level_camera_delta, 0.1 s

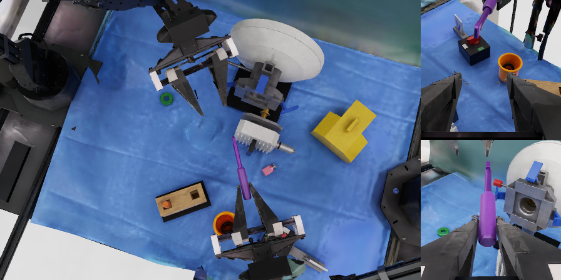R 64 653 45, -22 3 97, 97 -6 23, 13. L 4 633 194, 40 35 -85, -90 -1 -43, 38. Camera 911, 0 98 20, 100 0 0

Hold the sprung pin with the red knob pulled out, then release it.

R502510533501519460487 L467532552503464502499
